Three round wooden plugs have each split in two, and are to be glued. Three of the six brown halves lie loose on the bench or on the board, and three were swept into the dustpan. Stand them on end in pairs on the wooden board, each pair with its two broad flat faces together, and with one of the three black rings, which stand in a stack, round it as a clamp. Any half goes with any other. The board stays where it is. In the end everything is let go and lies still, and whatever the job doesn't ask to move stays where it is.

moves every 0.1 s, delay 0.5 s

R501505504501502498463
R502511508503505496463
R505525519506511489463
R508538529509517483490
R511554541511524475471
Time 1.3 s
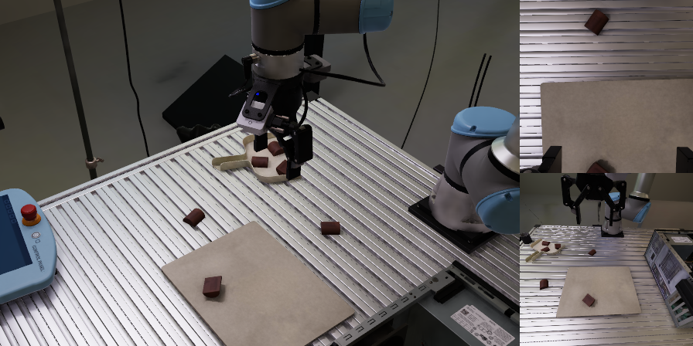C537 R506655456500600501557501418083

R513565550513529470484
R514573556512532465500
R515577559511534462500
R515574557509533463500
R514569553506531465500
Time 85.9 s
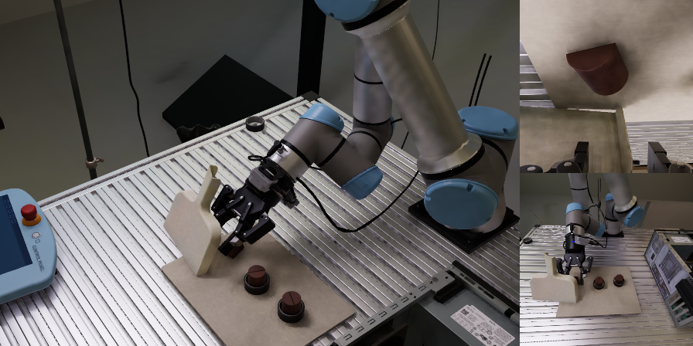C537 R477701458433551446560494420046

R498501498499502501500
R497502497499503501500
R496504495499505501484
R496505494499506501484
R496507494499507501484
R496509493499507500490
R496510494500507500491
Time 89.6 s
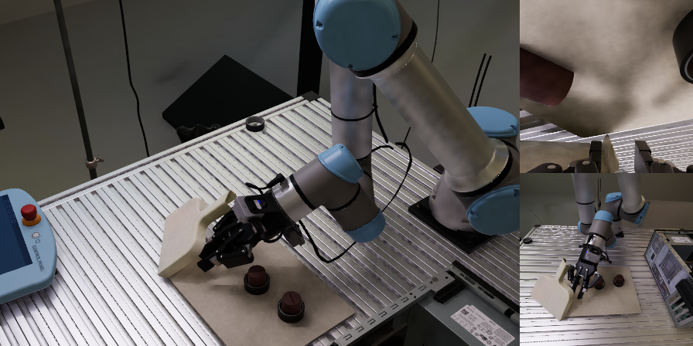C537 R470705452418555483516494401028

R488492499500500504500
R490494499
R493496499
R495497499
R497499500
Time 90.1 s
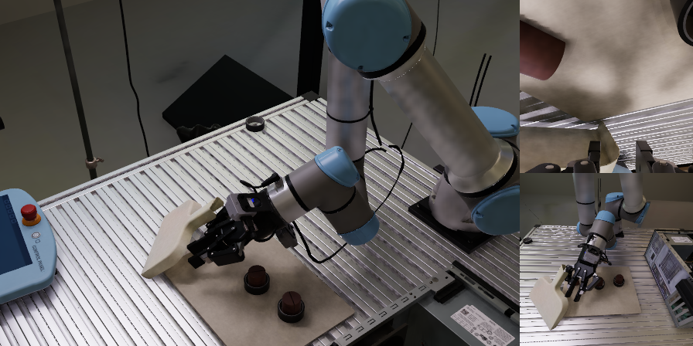C537 R467702452416552485514494401028

hold
hold
hold
hold
R501501501
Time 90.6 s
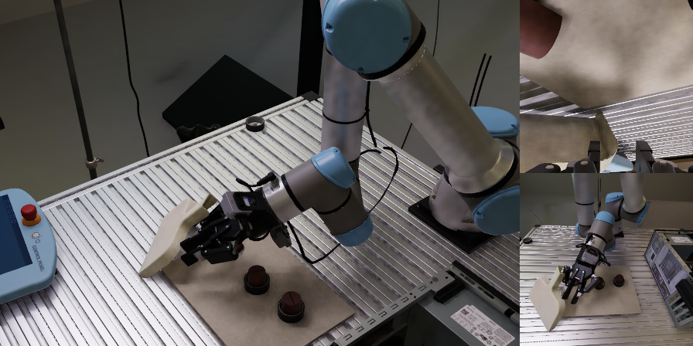C537 R464700452414549485514494401028

R501502501500499500500
R503504503500497499500
R505505505501495498500
R507507508501492498500
R508509509501491497500
R509510511501490496500
R510511511502489496500
R511512511502489496500
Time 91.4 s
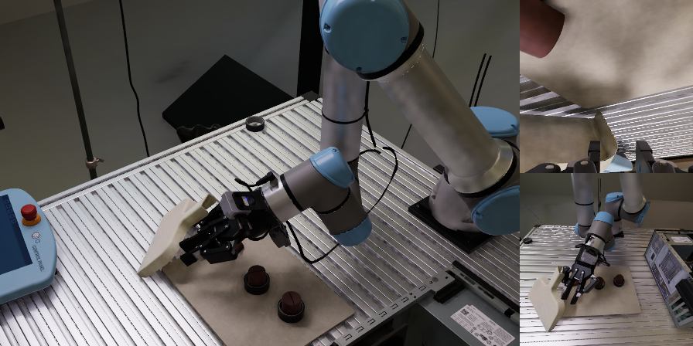C537 R464701452415550483516494402028

R511511511502488496500
R510511512502488496500
R510510512502488496500
R510510512502489496500
R510510512502489497500
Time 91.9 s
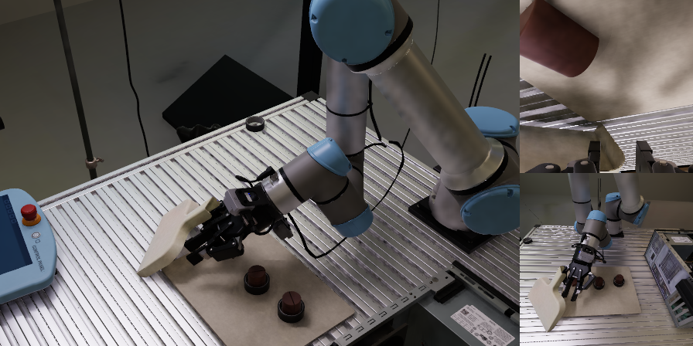C537 R467704455419553476525495403028

R510510511502490497500
R509509510502490497500
R507507508502492498500
R506505506501494498500
R504503504501496499500
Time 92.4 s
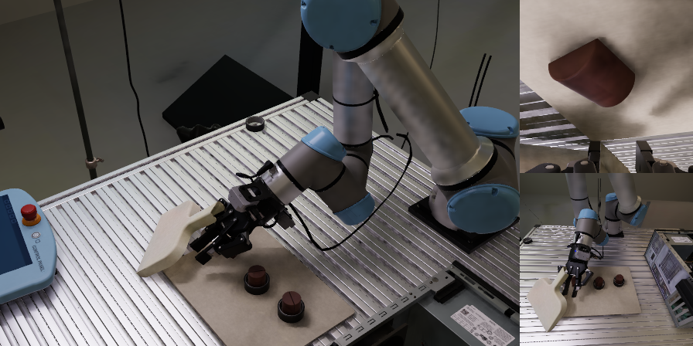C537 R470708459425557468537496407028

R503501502
hold
hold
hold
hold
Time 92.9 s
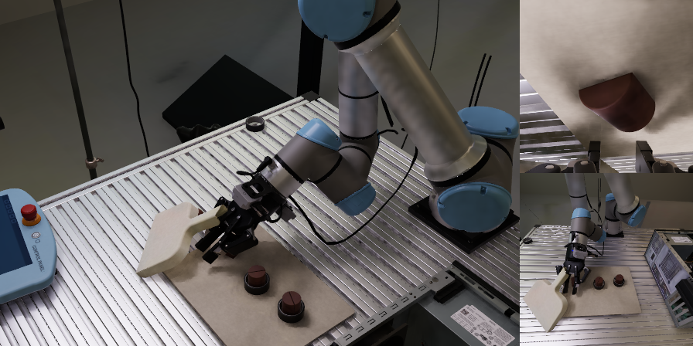C537 R472710461429560462545496411028

hold
R499499501500502500500
R498499501500503500500
R496499503500508501500
R494498505500512501500
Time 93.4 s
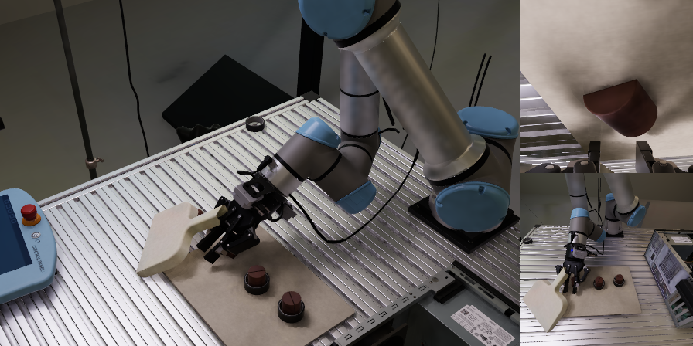C537 R472710462430560462546496411028

R492498507501518501500
R490498510501522502500
R489497512501526502500
R488497514501529502500
R489496515501530502500
R489496516501531502500
R491496516501531502505
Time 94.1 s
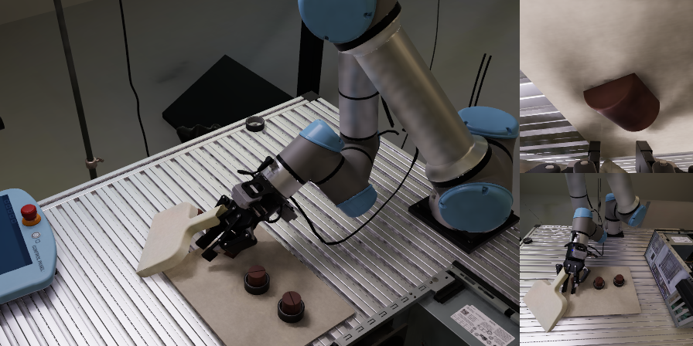C537 R471710463426560470535497406028

R492496516501530502505
R494496514501527502506
R495497513501525502506
R496498510501520501500
R497498508501515501500
